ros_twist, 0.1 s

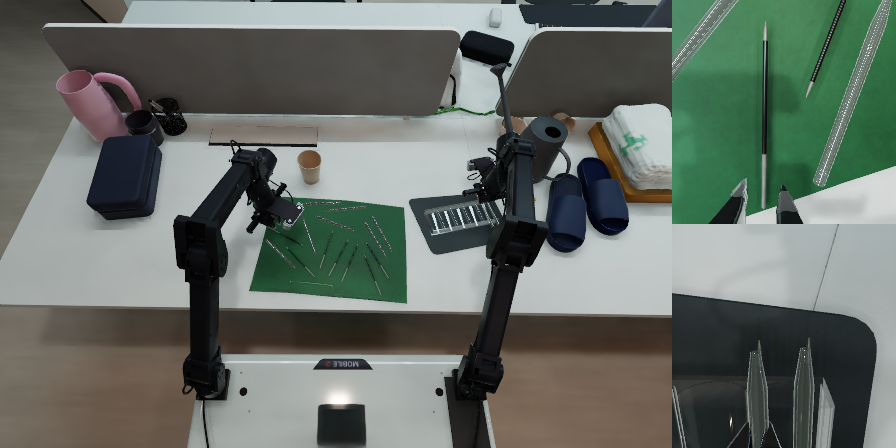R 495 -420 45, 7 3 -100, 22 -97 -1, 8. L 410 183 60, -12 -17 -98, -88 48 2, 17. Camera -102 11 958, 49 0 -87, 0 -100 0

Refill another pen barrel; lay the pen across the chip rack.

right_twist: {linear: {x: 0.000, y: 0.000, z: 0.000}, angular: {x: 0.00, y: 0.00, z: 0.00}}
right_gripper: {position: 0.000}
left_twist: {linear: {x: -0.022, y: -0.051, z: -0.079}, angular: {x: 0.00, y: 0.00, z: 0.00}}
left_gripper: {position: 0.018}
